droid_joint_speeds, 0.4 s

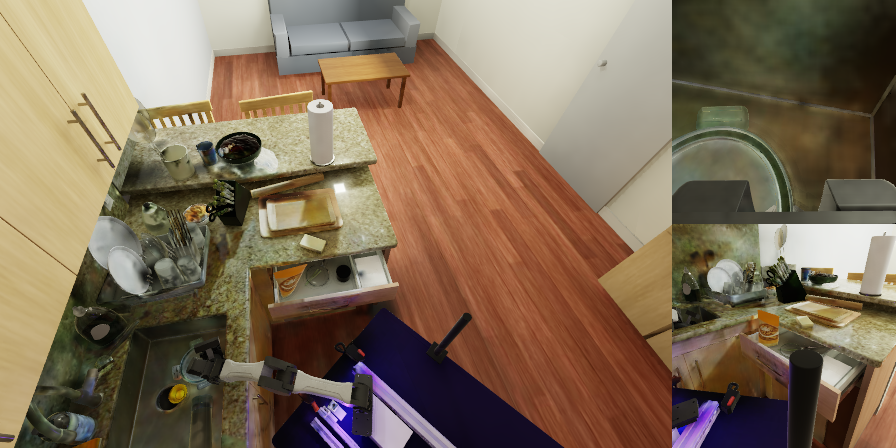R joints -4 167 140 -26 39 44, 625 -131 18, 42 -66 -62, -87 -49 -6, 13. Camera 81 210 1426, 6 -62 -78, -100 -9 0

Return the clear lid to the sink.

[0.01, -0.01, 0.01, 0.02, -0.07, 0.02, 1.00]
